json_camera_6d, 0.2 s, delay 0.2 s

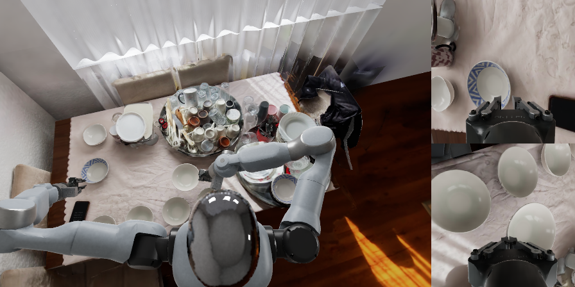R -83 185 1175, -45 32 84, -87 -38 -32, 2. L -680 207 1208, 1 -1 100, 2 100 1, 22. Camera 1266, -2 -46 -89
{"right": {"position": [-0.083, 0.185, 1.175], "rotation": [-0.211, 0.869, -0.448, -0.870, -0.376, -0.318], "gripper": 0.002}, "left": {"position": [-0.680, 0.207, 1.208], "rotation": [1.000, -0.020, -0.007, 0.020, 1.000, 0.007], "gripper": 0.022}}

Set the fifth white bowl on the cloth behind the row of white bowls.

{"right": {"position": [-0.186, 0.176, 1.205], "rotation": [-0.167, 0.876, -0.452, -0.868, -0.348, -0.354], "gripper": 0.000}, "left": {"position": [-0.680, 0.207, 1.208], "rotation": [1.000, -0.019, -0.005, 0.019, 1.000, 0.007], "gripper": 0.023}}
